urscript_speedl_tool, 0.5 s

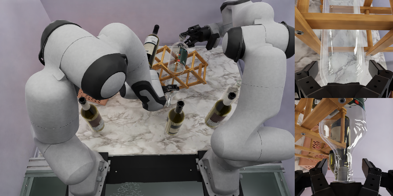R 184 699 751, -94 0 -35, 1 -100 -3, 60. L 138 863 540, 73 59 35, 66 -73 -16, 85. Camera 935, 1 87 50, 100 -1 0

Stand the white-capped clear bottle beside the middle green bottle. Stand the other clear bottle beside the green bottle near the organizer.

speedl(in_tool([0.001, -0.001, 0.000, 0.00, 0.00, 0.00]), a=5) # right
rq_move(75) # right
speedl(in_tool([0.001, 0.000, -0.001, 0.00, 0.00, 0.00]), a=5) # left
rq_move(0) # left
